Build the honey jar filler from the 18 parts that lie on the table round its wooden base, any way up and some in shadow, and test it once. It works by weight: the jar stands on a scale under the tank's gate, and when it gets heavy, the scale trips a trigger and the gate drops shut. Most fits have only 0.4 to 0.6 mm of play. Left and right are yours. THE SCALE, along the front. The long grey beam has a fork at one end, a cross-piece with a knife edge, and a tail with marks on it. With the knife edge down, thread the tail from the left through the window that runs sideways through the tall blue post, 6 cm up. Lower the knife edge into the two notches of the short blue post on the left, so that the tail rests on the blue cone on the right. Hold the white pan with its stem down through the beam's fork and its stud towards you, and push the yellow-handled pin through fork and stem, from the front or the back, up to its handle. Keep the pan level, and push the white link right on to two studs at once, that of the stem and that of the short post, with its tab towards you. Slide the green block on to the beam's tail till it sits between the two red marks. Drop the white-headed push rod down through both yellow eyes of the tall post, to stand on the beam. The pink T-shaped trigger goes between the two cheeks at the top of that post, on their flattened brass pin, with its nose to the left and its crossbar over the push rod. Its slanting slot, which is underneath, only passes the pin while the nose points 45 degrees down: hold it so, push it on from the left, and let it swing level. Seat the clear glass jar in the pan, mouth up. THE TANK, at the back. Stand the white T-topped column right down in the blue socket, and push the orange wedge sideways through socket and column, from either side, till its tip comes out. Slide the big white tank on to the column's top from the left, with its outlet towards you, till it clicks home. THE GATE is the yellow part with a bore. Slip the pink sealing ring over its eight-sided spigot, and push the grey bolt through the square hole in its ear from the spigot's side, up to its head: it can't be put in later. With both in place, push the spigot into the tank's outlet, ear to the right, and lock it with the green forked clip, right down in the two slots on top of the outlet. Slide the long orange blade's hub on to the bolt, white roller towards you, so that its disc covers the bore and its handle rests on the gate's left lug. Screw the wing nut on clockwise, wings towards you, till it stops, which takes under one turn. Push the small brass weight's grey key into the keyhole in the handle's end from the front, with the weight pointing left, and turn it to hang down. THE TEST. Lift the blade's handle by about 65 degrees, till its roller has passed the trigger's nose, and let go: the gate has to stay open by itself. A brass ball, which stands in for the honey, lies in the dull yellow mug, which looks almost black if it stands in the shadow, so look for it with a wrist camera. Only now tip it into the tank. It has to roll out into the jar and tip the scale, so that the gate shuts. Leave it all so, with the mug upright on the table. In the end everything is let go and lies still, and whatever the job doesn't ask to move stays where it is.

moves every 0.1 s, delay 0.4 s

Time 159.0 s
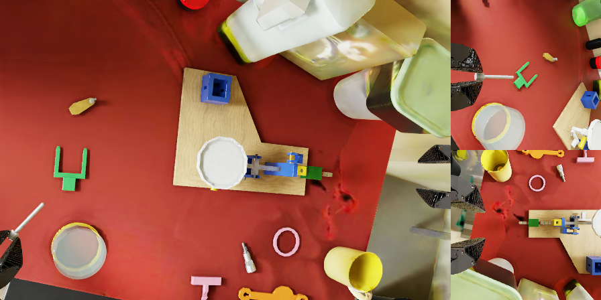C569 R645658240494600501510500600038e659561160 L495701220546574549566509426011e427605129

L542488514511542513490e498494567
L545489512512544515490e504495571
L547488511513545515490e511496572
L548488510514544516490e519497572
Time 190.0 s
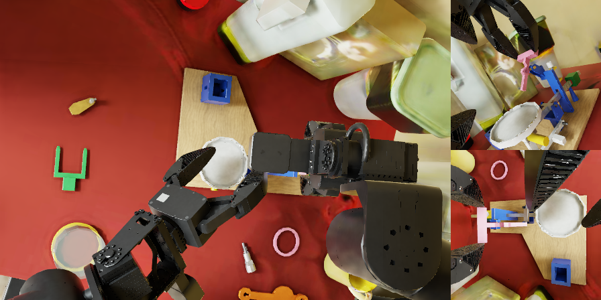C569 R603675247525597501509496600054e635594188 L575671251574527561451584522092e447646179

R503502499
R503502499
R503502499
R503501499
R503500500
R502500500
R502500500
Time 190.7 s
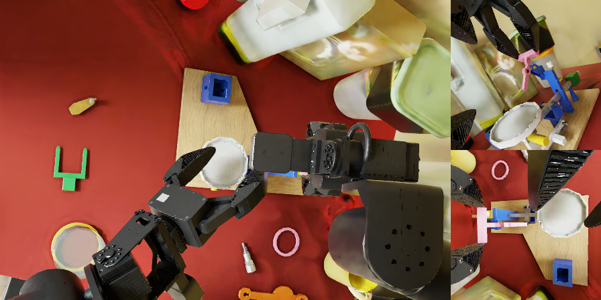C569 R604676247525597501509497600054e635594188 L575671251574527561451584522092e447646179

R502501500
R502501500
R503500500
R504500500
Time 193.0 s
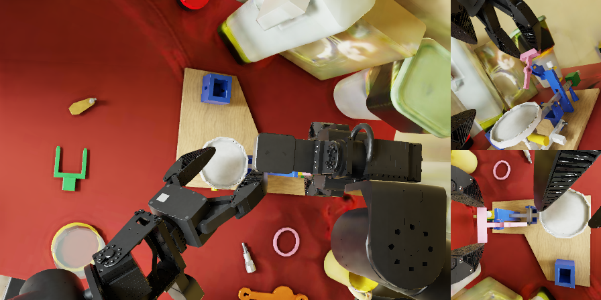C569 R605676247525597501509497600054e636594188 L575671251574527561451584522092e447646179

R497500500
R497500500
R498500500
hold
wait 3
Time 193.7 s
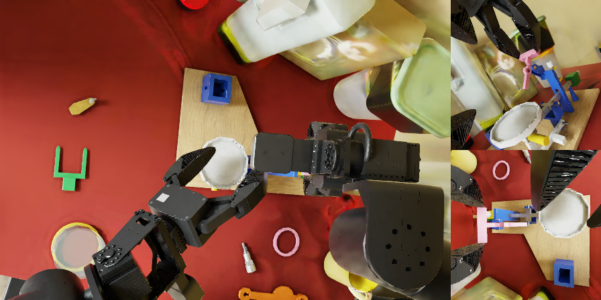C569 R604676247525597501509497600054e636594188 L575671251574527561451584522092e447646179

R499501500
hold
hold
R500501500
R501501500
hold
R502500500
R502500500
R503500500
R503500500
R503500500
R502500500
R503500500
R503500500
R500500500
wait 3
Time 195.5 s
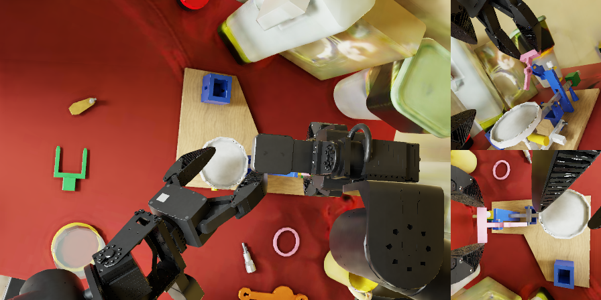C569 R605676247525597501508497600054e636594188 L575671251574527561451584522092e447646179

R501500500
R502500500
R503500500
R503500500
R504500500
R500500500
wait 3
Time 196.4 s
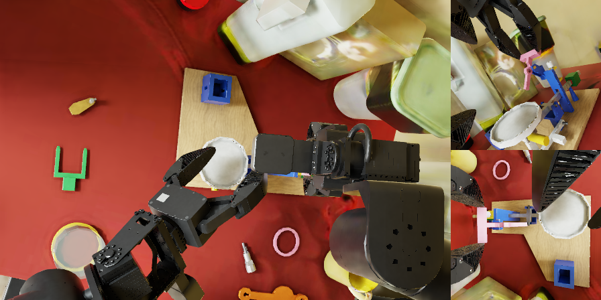C569 R605676247525597501508497600054e636594188 L575671251574527561451584522092e447646179

hold
R499500500
R498500500
R497500500
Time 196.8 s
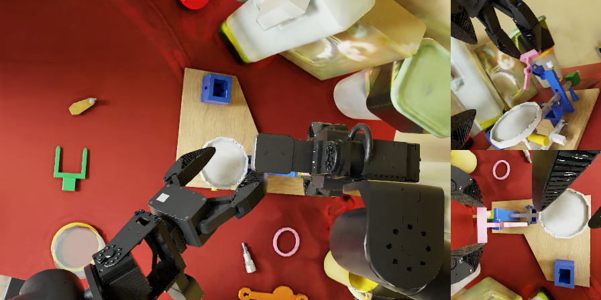C569 R605676247525597501509497600054e636594188 L575671251574527561451584522092e447646179

R497500500
R497500500
R498500500
hold
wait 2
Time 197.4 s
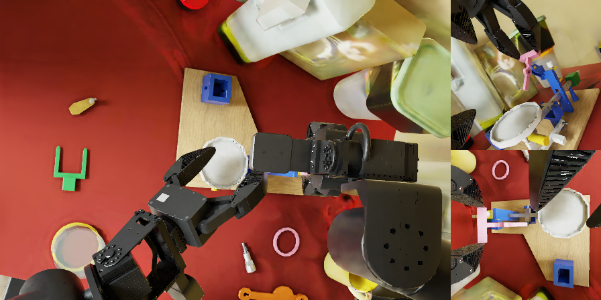C569 R604676247525597501509497600054e635594188 L575671251574527561451584522092e447646179

R499499500
R499499499500500498490
R500499500
R502499500
R504499500
R504499500
R503500499
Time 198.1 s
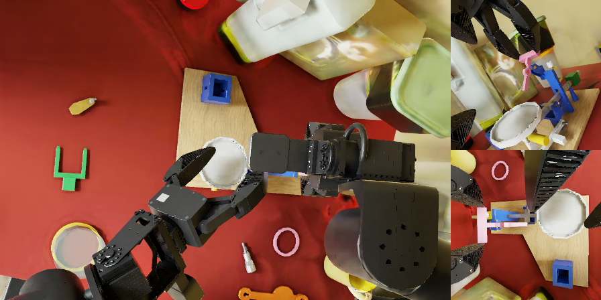C569 R603676247526597501509497600054e635594189 L575671251574527561451584522092e447646179

R503500499
R503500499
R503500500
R503500500
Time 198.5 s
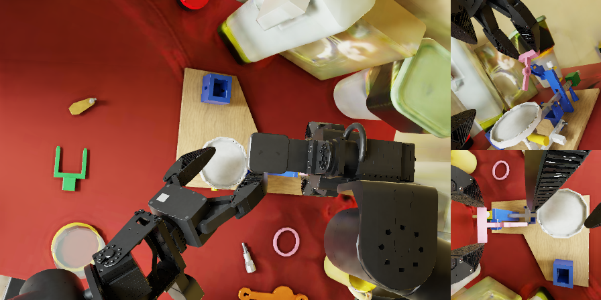C569 R604676247526597501509497600054e635594189 L575671251574527561451584522092e447646179

R503500500
R503500500
R502500500
R502500500
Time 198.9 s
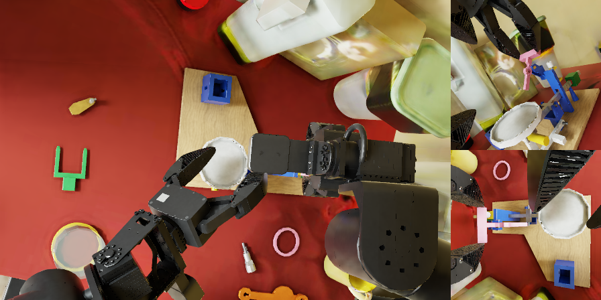C569 R604676247527596501509497600054e635593188 L575671251574527561451584522092e447646179

R502500500
R503500499
R500500500
hold
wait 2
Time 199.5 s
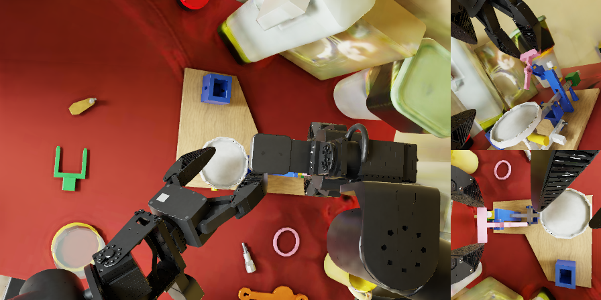C569 R605676247527596501509496600054e635593188 L575671251574527561451584522092e447646179

hold
R501500500
R502500500
R503500499
R503500499
R504500500
R500500500
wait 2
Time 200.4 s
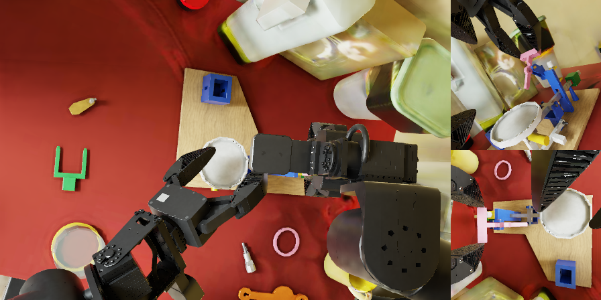C569 R605676247527596501509496600054e635593188 L575671251574527561451584522092e447646179

hold
hold
R499500500
hold
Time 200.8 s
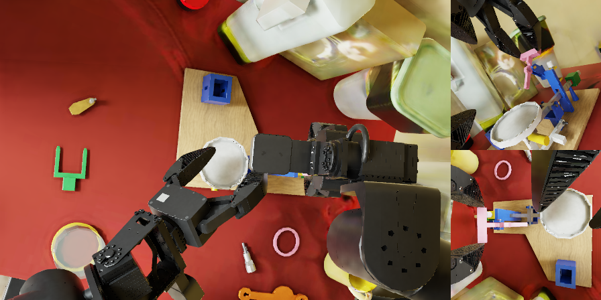C569 R605676247527596501509496600054e635593188 L575671251574527561451584522092e447646179

R498500500
R497500500
R497500500
R498500500
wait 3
R499501500
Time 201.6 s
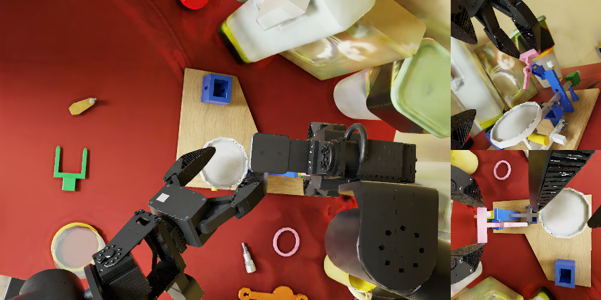C569 R604676247527596501509497600054e635593189 L575671251574527561451584522092e447646179

R499502500
R500502500
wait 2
R501500501
R502500501
R502500500
R503500500
R503500500
R502500500
R502500500
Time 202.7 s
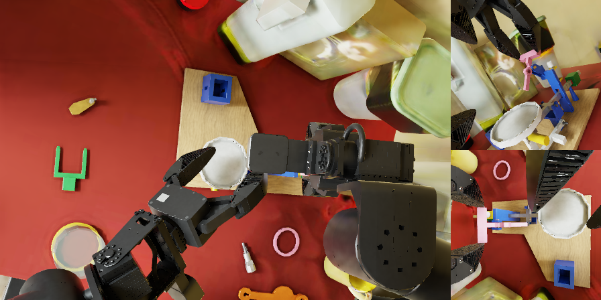C569 R604676247527596501509497600054e635594189 L575671251574527561451584522092e447646179

R503500500
R503500500
R500500500
hold
hold
